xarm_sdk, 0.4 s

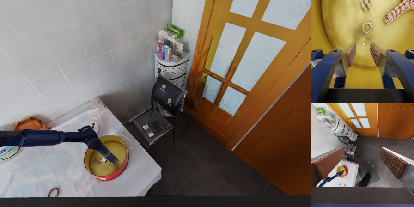R 247 -510 760, 55 0 -84, -54 -76 -36, 75. L 401 283 40, 15 -6 -99, 66 74 6, 31. Base. Camera 26 1 1013, 66 1 -75, 0 -100 -1
right.set_servo_cartesian([246.6, -509.8, 759.6, -156.8, -24.5, -45.6])
right.set_gripper_position(848)
left.set_servo_cartesian([401.4, 282.9, 39.8, 176.7, 8.3, 137.8])
left.set_gripper_position(354)
base.move(0.0, 0.0, 0.0)

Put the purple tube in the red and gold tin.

right.set_servo_cartesian([246.5, -509.9, 759.7, -156.9, -24.5, -45.5])
left.set_servo_cartesian([373.9, 305.1, 95.3, 176.7, 8.4, 137.8])
left.set_gripper_position(363)
